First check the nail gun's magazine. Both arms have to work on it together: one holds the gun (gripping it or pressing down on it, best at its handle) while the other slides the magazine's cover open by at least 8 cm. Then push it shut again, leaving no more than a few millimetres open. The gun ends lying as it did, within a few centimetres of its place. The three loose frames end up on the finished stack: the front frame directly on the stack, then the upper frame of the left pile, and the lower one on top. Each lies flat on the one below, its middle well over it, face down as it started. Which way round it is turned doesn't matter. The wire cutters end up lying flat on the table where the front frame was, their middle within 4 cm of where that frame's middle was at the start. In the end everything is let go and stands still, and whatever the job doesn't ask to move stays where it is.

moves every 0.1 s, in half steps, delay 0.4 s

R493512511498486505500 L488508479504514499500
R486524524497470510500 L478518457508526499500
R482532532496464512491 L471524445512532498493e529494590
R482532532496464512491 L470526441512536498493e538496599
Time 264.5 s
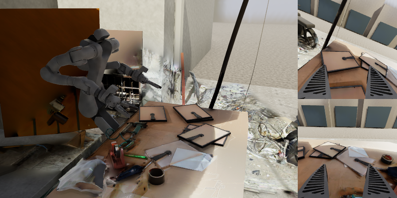C520 R477661635586541470467499405119e333613707 L523658757587538468480469407119e365613798

R482530532496464512490 L466526438512538498493
R483528530496464512494 L466524436512538498500
R485526529495464510492 L467528440515538499494
R485528529495464510495 L468528442513538500500
R486526531495464510492 L470526441512536498494
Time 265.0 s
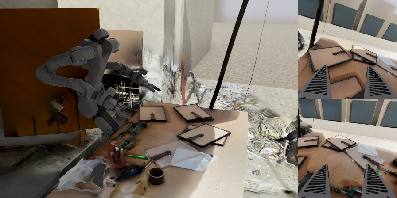C520 R472667641587548492494494400108e329614696 L517662746578540451457476413111e371612813

R485526529495464510494 L470526443514536497500
R485526529495464510492e504502411 L467526440512538498494
R485524529495464510495e509502409 L467526440512538498500
R483526530496462512492 L468526442512536498494
R484526527496462512495 L470526443514536497500
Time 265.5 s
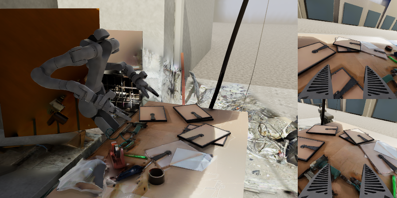C520 R467674648580557517526491404094e327616678 L509669730559545433431486429101e384617827

R486524526493462511492 L470526443514538497495
R486524524493464509495 L473524444513538495500
R485526523495464508492 L476524445513536495494
R484526527495462510495 L476524445513536495495
R484526527493462511492 L479524448513536495494
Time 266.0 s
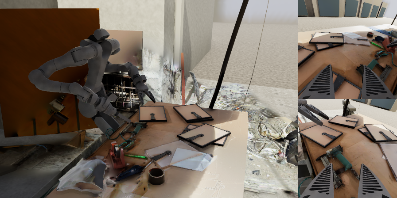C520 R462681655566565537554493416082e329617659 L501675716538552423413492452091e403623836

R484526525493462511494 L481524449513536495500
R486526524495464510492 L483522449512536493494
R488524519495468510495e555470422 L489520453512534493500
R495512510496480506500e536466442 L505510473509520495500
R495506504496490501500 L511506477506516493500
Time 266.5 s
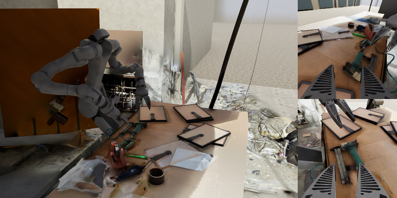C520 R457689663542573554580497441067e339616639 L490682699509560421401497486080e436628837

R495504504 L492512471508518497500
L499510473507516495500
Re500484489 L505504479505514496500
Re502480489 L503504484503512497493
L503506486503508497493
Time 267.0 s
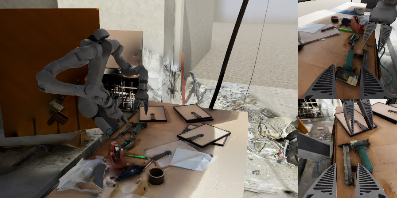C520 R455692666528577558590500456060e348612626 L484687689492566425401499510075e459630830

L500504487504508499500
L500502489502506499500
L503502490502504499500
L497504491502506499500
Re503484490 L499504492502506499500
